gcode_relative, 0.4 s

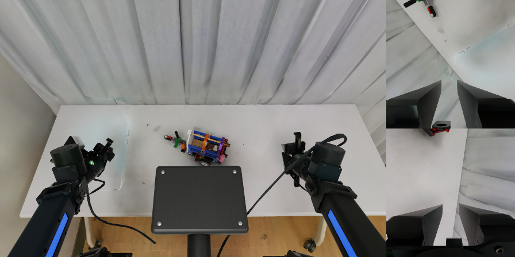R 338 -272 211, 76 11 -64, 63 13 76, 26. L 321 285 206, 74 -9 -66, -48 62 -62, 22. Camera 21 13 852, 52 1 -85, 2 -100 0

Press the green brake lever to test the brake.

T1 G91 G1 X0.0 Y0.0 Z0.0 A0.0 B0.0 C0.0 S27.2
T2 G91 G1 X0.6 Y1.0 Z-0.1 A-0.1 B-0.1 C-0.1 S22.9
